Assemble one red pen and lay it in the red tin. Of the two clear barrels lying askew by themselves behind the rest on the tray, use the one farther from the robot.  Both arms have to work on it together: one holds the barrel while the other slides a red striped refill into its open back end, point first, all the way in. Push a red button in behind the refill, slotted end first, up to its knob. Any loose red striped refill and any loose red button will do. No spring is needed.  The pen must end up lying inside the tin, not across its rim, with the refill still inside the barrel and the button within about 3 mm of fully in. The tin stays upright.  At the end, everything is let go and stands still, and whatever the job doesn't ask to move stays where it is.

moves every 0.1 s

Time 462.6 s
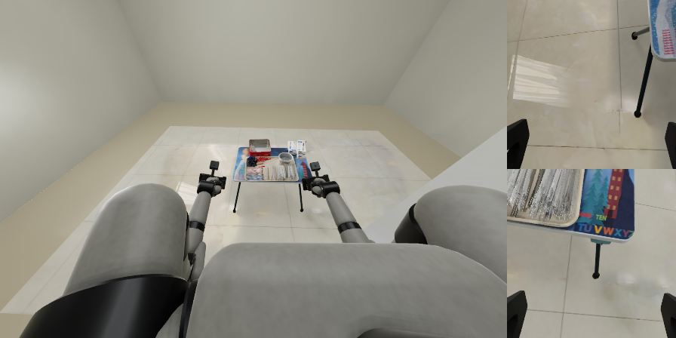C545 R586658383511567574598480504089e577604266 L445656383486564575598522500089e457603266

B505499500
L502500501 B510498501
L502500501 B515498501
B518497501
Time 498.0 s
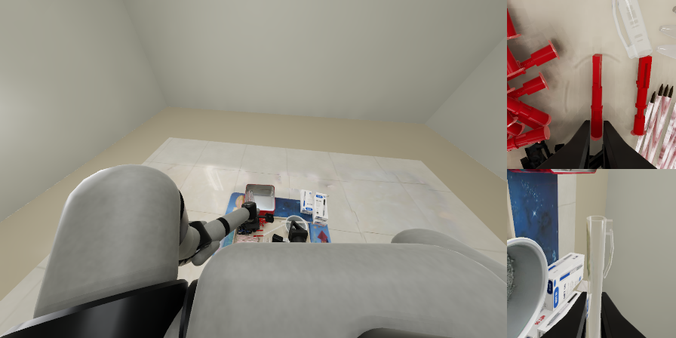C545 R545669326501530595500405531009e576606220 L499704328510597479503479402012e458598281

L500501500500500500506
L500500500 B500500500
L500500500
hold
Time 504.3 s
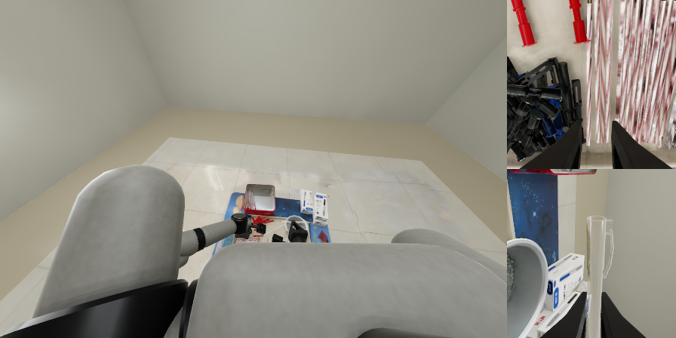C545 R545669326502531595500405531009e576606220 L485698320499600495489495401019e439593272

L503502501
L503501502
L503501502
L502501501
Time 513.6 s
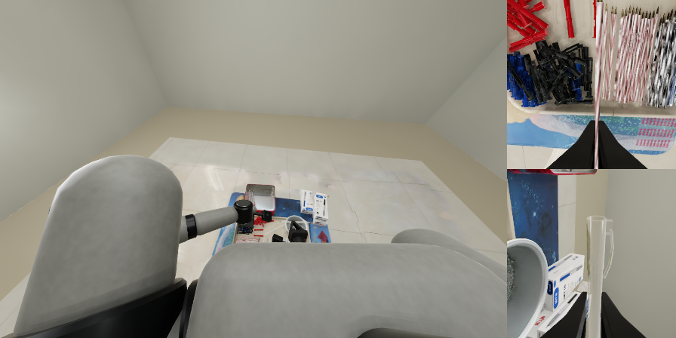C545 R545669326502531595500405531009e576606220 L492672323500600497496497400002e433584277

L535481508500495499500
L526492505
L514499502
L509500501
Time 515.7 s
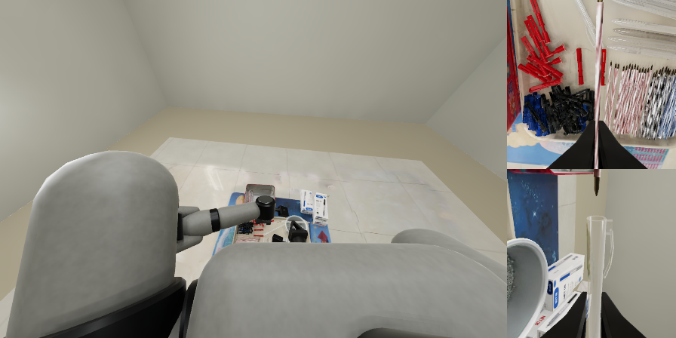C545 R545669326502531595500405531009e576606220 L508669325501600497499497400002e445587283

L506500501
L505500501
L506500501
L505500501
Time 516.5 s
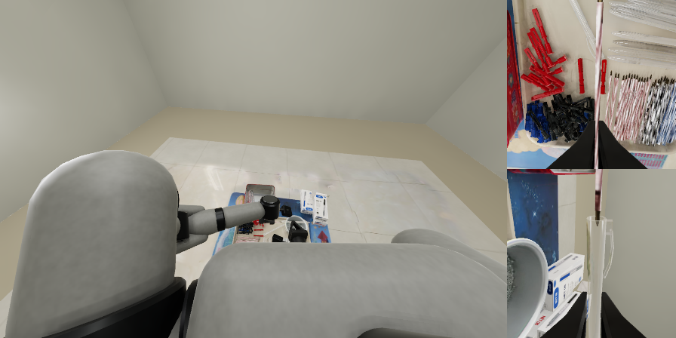C545 R545669326502531595500405531009e576606220 L512669325501600497500497400002e448588285

L518501500
L522500500
L522499501
L513500501
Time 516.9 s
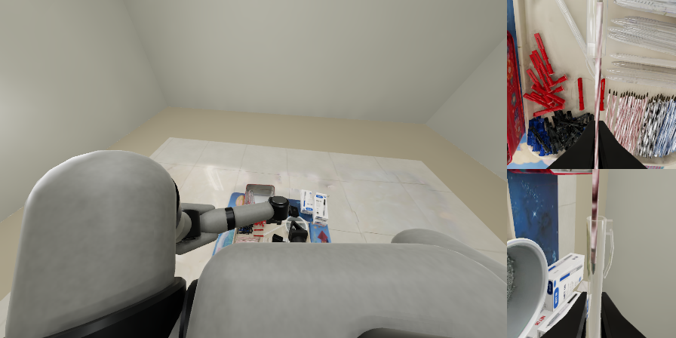C545 R545669326502531595500405531009e576606220 L519669325501600497499497400002e454589287

L511500501
L511501500
L514500499
L510499500
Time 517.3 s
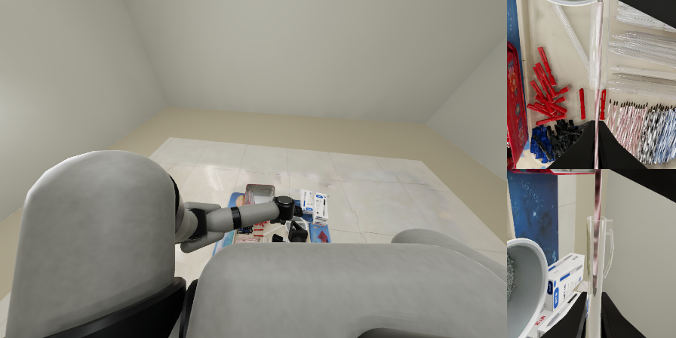C545 R545669326502531595500405531009e576606220 L523668326501600497499497400002e458590287

L506500500
L505501500
L508501499
L509501499
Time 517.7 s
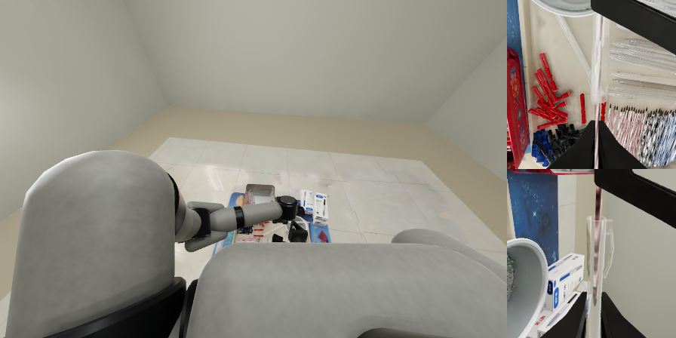C545 R545669326502531595500405531009e576606220 L526669326501600497499497400002e460590288

L509501499
L506501499
L503501499
L501501499
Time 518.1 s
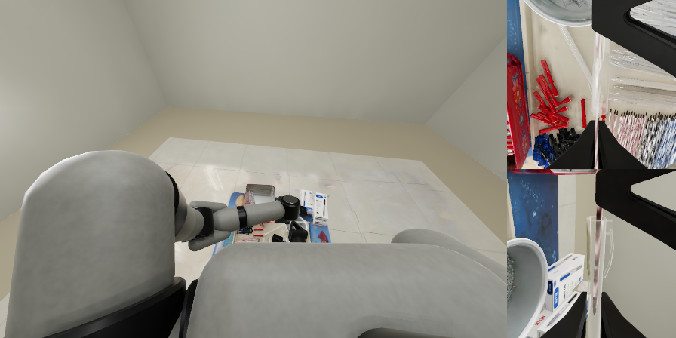C545 R545669326502531595500405531009e576606220 L527668326501600497499497400002e462590288

hold
hold
L501501499500499500516
L501501499500499500516
L501501499500500499509
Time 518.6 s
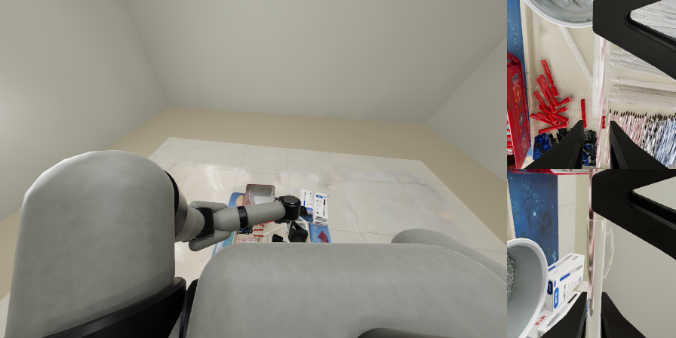C545 R545669326502531595500405531009e576606220 L528668326501600497500497400017e462590288

hold
hold
L498501499
L496494500
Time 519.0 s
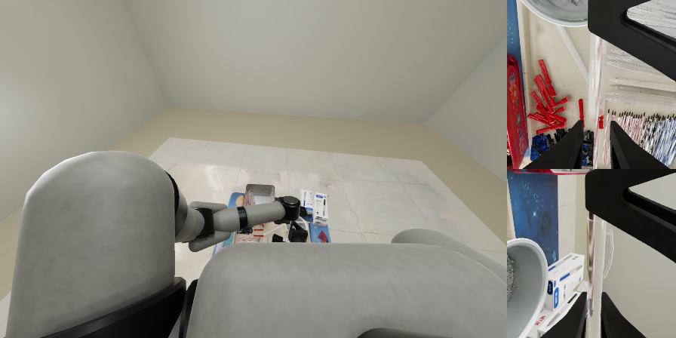C545 R545669326502531595500405531009e576606220 L527669325501600497500497400017e461590288

L495487500
L481488501
L468493501
Re494501495 L465500500
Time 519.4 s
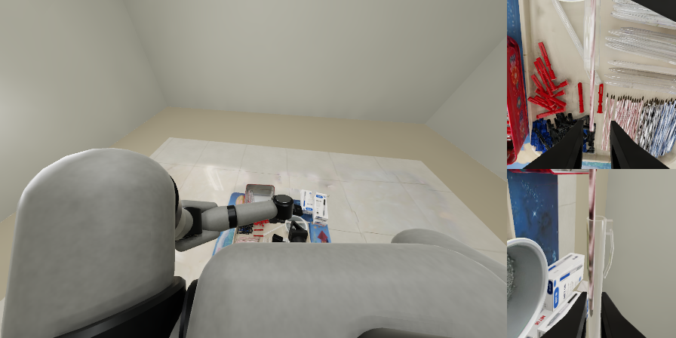C545 R545669326502530595499405530009e576606220 L520665325501600497500497400017e453588287

R500500500500500505500e494501493 L465501502
R500500500500500510500 L467500502
R501499501500500511500 L465501503
R502497501501500512500 L467512503500499501500
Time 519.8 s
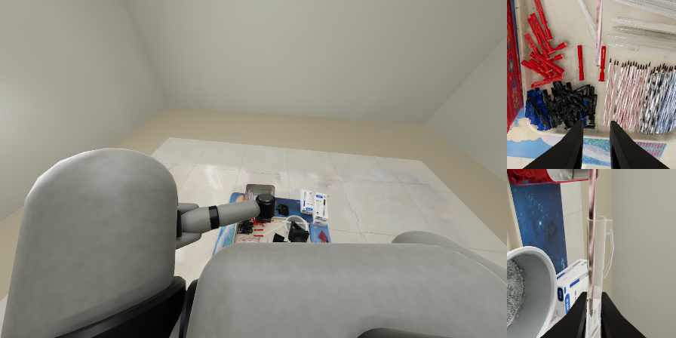C545 R545669326497532595512406532009e575606218 L506666326500600498500498400017e443585284

R501497501501500514500 L473521504
R502498500501500509500e493501492 L484518500
R502498500501500508500e490501491 L491524499498498500500
R500499500501501510500 L499531505
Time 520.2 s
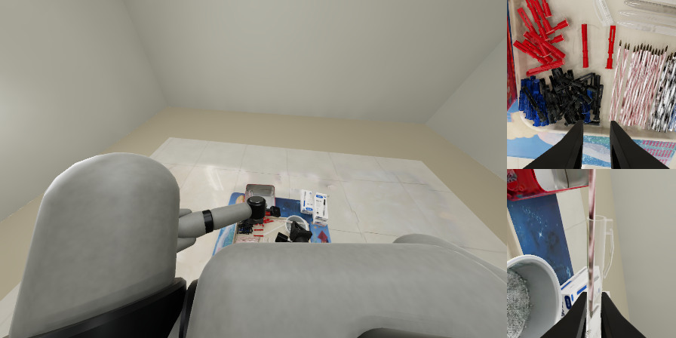C545 R545669326492530595525408531009e574606216 L499675328500600497502497400017e442587281

R499499500500500511500 L500535504500498499500
R502498501501500509500 L505531501
R503499500501500508500e492501494 L506526502
R501497500501500507500e489502493 L505522502
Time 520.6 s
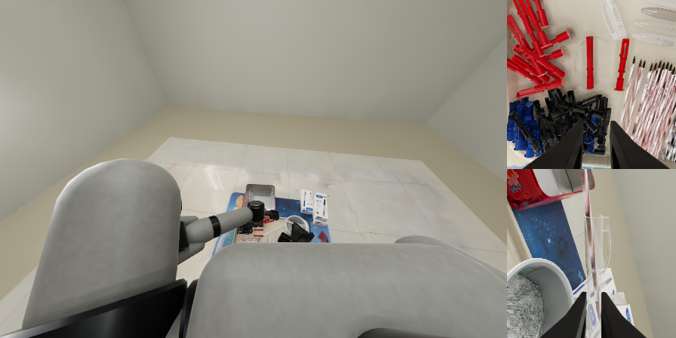C545 R547671325489531594535412533009e573606215 L501686329502600497502497400017e447593279

R496494502502500507500 L499521500
R494491504503500507500 L496518499
R497489507504500506500 L498516497499499501500
R497488507504500504490 L499511496
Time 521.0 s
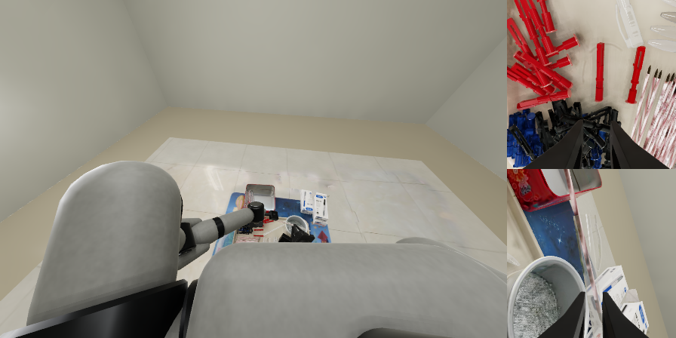C545 R547673324488532594540415534011e571607214 L501691331502600497504497400017e450595279

R496487508505500508490e488503497 L498511495
R496486509505500512490e486503496 L497512495
R495485508505500513490 L495514494
R494482509506499509490 L493514492
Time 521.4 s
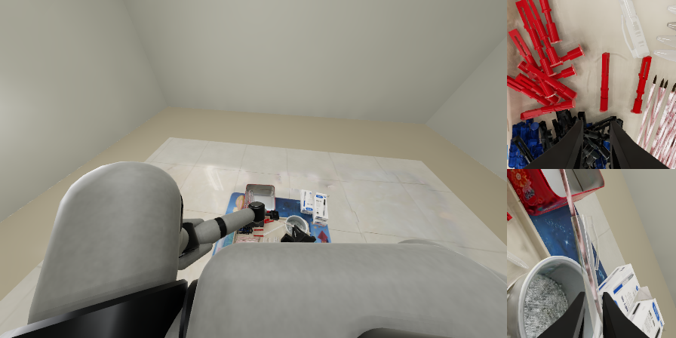C545 R547674323486532593549420535011e569607213 L502693332503600498503498400017e452595279

R495481511506499505490 L493514491
R495480512506500504490e488503499 L493513491
R495479512507500503490e486503498 L492513489
R495478513508500503490 L492512490
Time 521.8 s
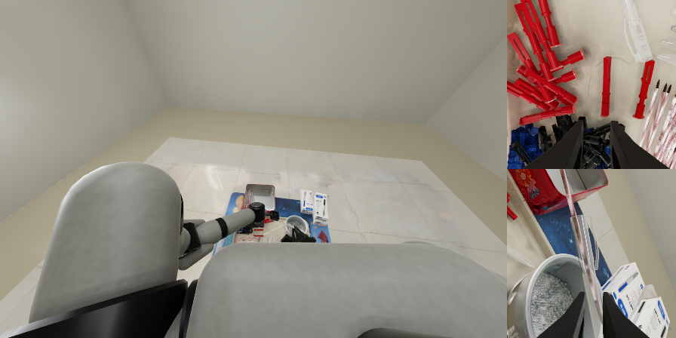C545 R547675322485533593550421536011e566607212 L502694332503600498503498400017e453596279

R495477514508499503490 L492512490
R497479513507500502490 L493511489
R500484512506501502490e493502501 L493512485497500502500
R501488509505501501490 L491513482496500502500
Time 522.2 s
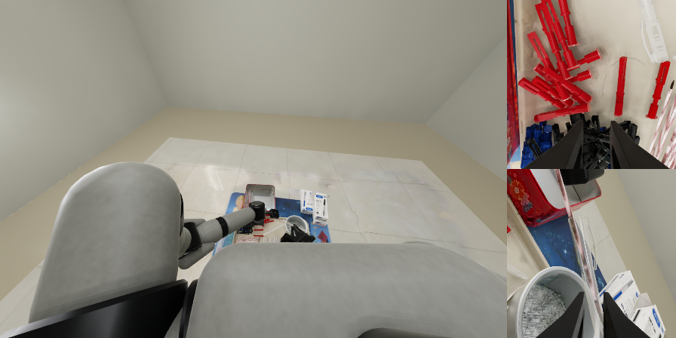C545 R546672323483530594551421534012e566607212 L502693335503600501504501400017e453596280

R501489508504501501490 L492514481496501502500
R501491507503501501490 L492514480496501502500
R501491507503501501490 L491514480496500502500
R501491507503501501490 L491514480496500502500
R501491507503501501490 L491514480496500502500
R501491507503501501490 L492510480496501502500
R501491507503501501490 L492507480496501502500
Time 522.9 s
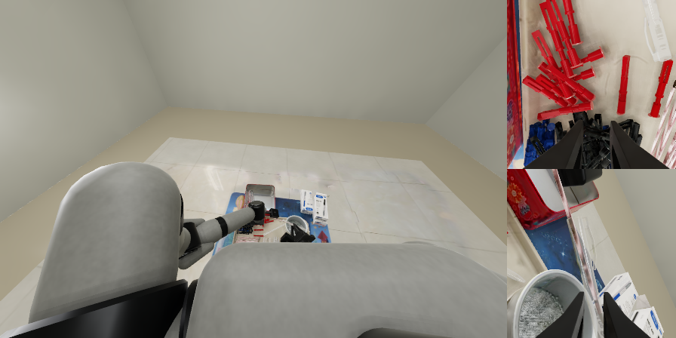C545 R545671324483529594551421534012e565607212 L502692335503600502504502400017e453596280

R502492506503501500490 L492504480495501502500
R503494506 L493503479495501502500
R503495505 L494502479495500502500
R504497504 L495500480495500501500
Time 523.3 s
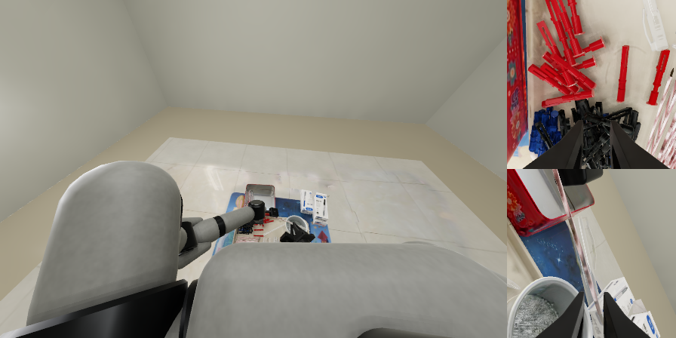C545 R545669325482527595551420532012e565607212 L501689335502600503504503400017e451595280

R505499504 L496499480494501501500
R505502503 L497499480494501501500
R505503502 L498498483495500500500
R505505501 L498497485496500500500
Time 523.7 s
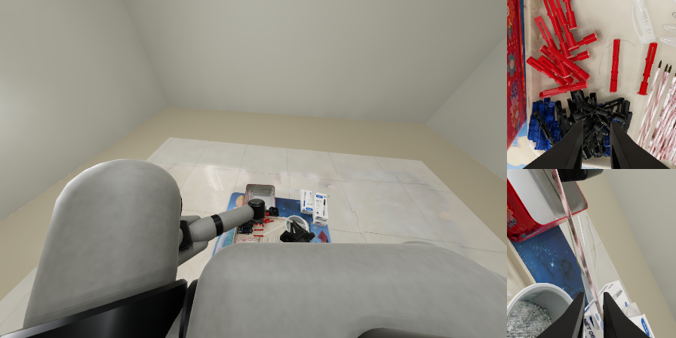C545 R544668326482524595552420530012e565608212 L501686334501600502504502400017e448593280

R505507500498502499490 L498496485496501500500
R506509498497502499490 L498494486496501500500
R506509497497502498490 L498493488496500500500
R506510497497501498490 L497492490496500501500
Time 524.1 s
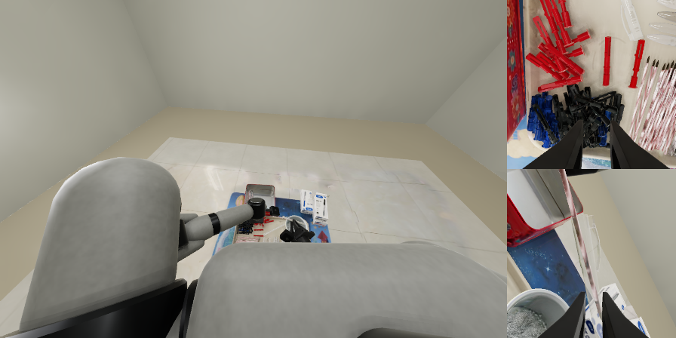C545 R544666327482523596553420529011e565608212 L501681332502600500504500400017e446591280

R506512496496501498490 L497490491497500501500
R506514495496501498491 L497489492
R506515494495502498491 L496495493
R505514494496501498504 L494500495
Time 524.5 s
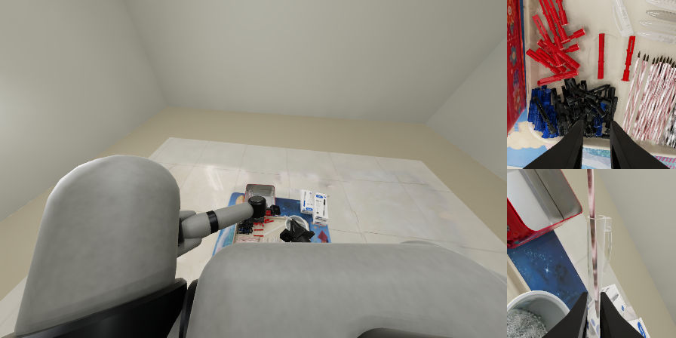C545 R544666327483523596553420529008e565608212 L501678331501600500504500400017e444589281

R505512494496501498500 L496502495
R503509495497500499500 L498502495
R499506496 L499501496
R499504497 L499501497
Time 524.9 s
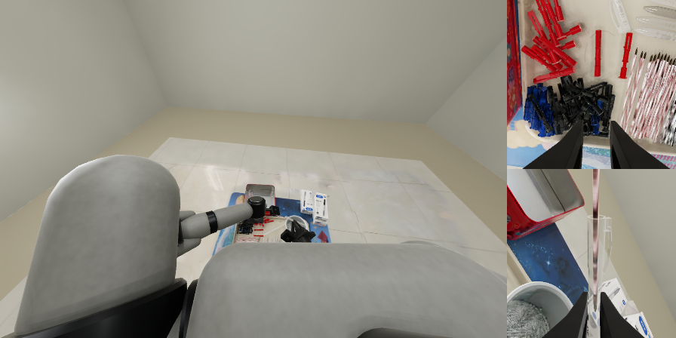C545 R546668327484525596552420530008e565608212 L500678330501600499504499400017e444589281

R499504497
R499503498
R499502499
hold
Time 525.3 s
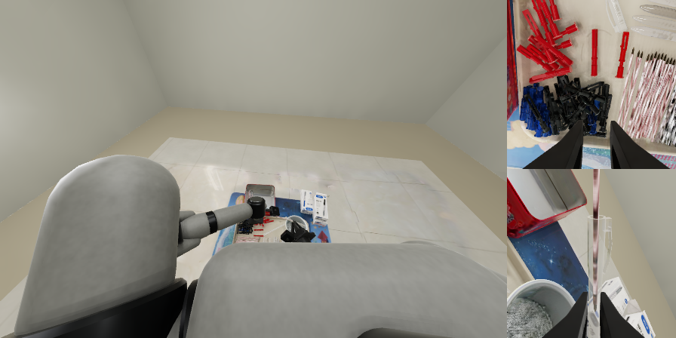C545 R546669326484525595552420530008e565608212 L500678329501600498504498400017e444589281

hold
L501500502
L501500503
L501499505
L502498508
L501496510
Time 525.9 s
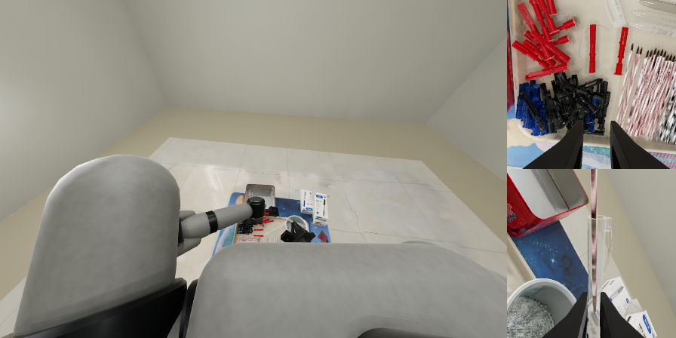C545 R546669326483526595552420531008e565608212 L499679329500600496504496400017e444589281

L500495510
L500495509
L497492507
L494489505
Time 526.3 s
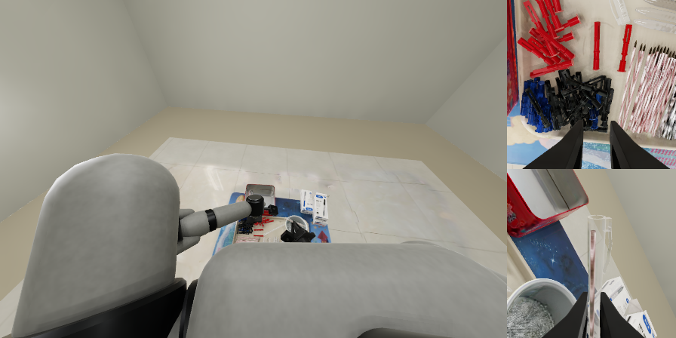C545 R546669326483526595552420531008e565608212 L498677331500600496504496400017e443588282

L495491506
L498495505
L501498503
L501498503
L501498504
L501498504
L501498503
L501498503
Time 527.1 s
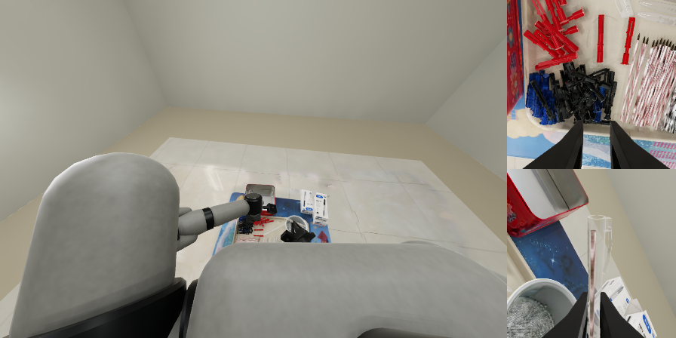C545 R546669326483526595552420531008e565608212 L497676331500600497504497400017e442587282

L501498502
hold
hold
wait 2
R500500499500500493500 L511498498497500495500
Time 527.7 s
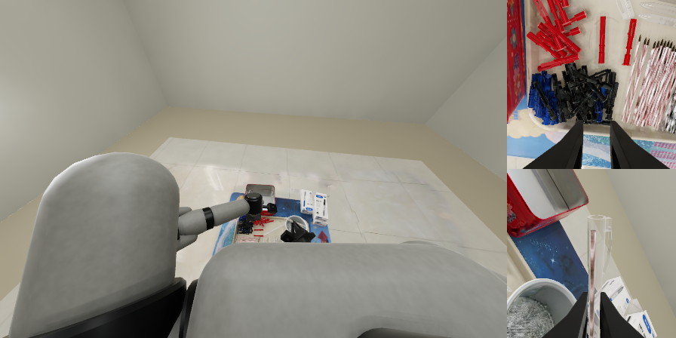C545 R546669326484526595550419531008e564608212 L497675332501600497504496400017e442587282

R501500500500500486500 L523495495495500489500
R500499500500500484500 L530494492494500487500
R498499499500500485500 L531496486493500487500
R499500499500501485500 L531497486492500487506
